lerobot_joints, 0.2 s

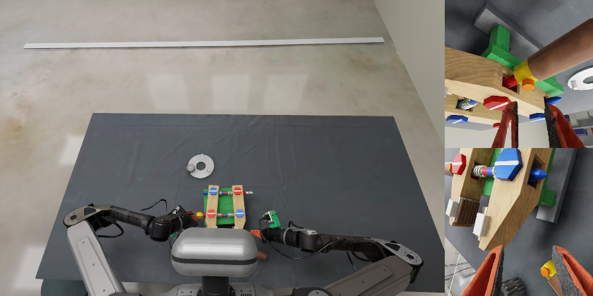R joints 8 111 -28 -57 -41 84, 265 -150 147, 31 68 -66, 28 -73 -62, 40. L joints -23 138 -29 49 83 116, 329 104 169, 41 -35 -84, 70 71 4, 22. Camera 52 -24 1212, 50 1 -87, -1 -100 -2
{"right_j1.pos": 7.9, "right_j2.pos": 110.6, "right_j3.pos": -27.7, "right_j4.pos": -56.5, "right_j5.pos": -41.1, "right_j6.pos": 84.5, "right_grip.pos": 40, "left_j1.pos": -23.4, "left_j2.pos": 138.1, "left_j3.pos": -29.4, "left_j4.pos": 48.7, "left_j5.pos": 82.7, "left_j6.pos": 116.4, "left_grip.pos": 22}

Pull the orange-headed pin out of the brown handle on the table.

{"right_j1.pos": 5.0, "right_j2.pos": 109.6, "right_j3.pos": -27.3, "right_j4.pos": -61.5, "right_j5.pos": -38.3, "right_j6.pos": 76.8, "right_grip.pos": 40, "left_j1.pos": -23.4, "left_j2.pos": 138.1, "left_j3.pos": -29.4, "left_j4.pos": 48.7, "left_j5.pos": 82.7, "left_j6.pos": 116.4, "left_grip.pos": 22}
